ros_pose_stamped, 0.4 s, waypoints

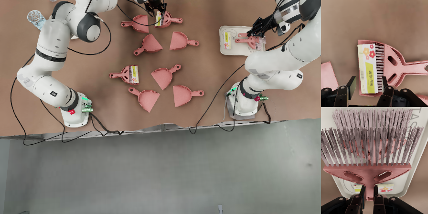R 364 -603 90, 6 52 -85, -99 12 0, 17. L 569 -28 66, 1 -16 -99, -23 -96 16, 51. Camera -315 8 1161, 22 -1 -98, -7 -100 -1
right_pose: {position: {x: 0.3645, y: -0.6028, z: 0.0896}, orientation: {x: -0.637, y: 0.721, z: 0.183, w: 0.203}}
right_gripper: {position: 0.0174}
left_pose: {position: {x: 0.5686, y: -0.0281, z: 0.0665}, orientation: {x: 0.990, y: -0.117, z: 0.015, w: 0.081}}
left_gripper: {position: 0.0507}

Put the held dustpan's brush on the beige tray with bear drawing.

right_pose: {position: {x: 0.3640, y: -0.6088, z: 0.0536}, orientation: {x: -0.640, y: 0.711, z: 0.197, w: 0.214}}
right_gripper: {position: 0.0000}
left_pose: {position: {x: 0.5691, y: -0.0284, z: 0.0667}, orientation: {x: 0.990, y: -0.117, z: 0.016, w: 0.082}}
left_gripper: {position: 0.0515}
